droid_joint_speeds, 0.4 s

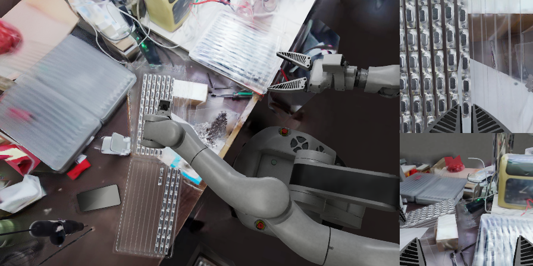R joints -128 4 7 -164 6 -17 7, 339 -251 227, 93 1 -36, 0 -100 -4, 118. L joints -25 1 90 -28 -18 32 -62, 646 6 59, 9 -22 -97, -99 -16 -5, 12. Camera 448 220 1153, 7 -21 -97, -96 -29 0

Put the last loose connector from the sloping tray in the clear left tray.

[0.00, 0.00, 0.00, 0.00, 0.00, 0.00, 0.00, 0.01, -0.03, -0.12, 0.26, 0.23, -0.27, -0.13, 0.04, 0.88]
